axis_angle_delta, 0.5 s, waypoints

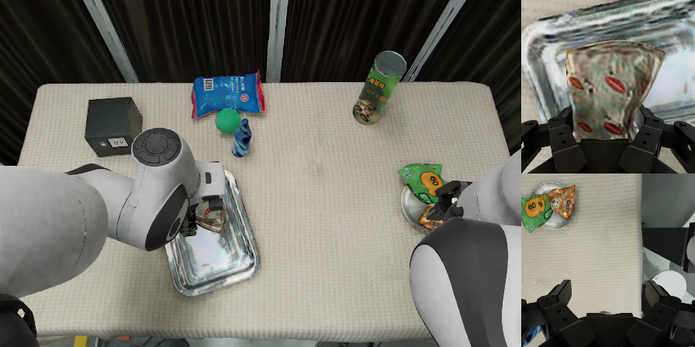R 334 -254 321, 1 0 -100, -100 2 -1, 85. L 445 162 55, 1 1 -100, -98 -18 -1, 63. Camera 195 -2 891, 39 2 -92, 6 -100 1

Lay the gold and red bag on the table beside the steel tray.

left position: -0.9 0.2 0.6; rotation: -0.49 0.87 0.08 1.1; gripper: 2.3
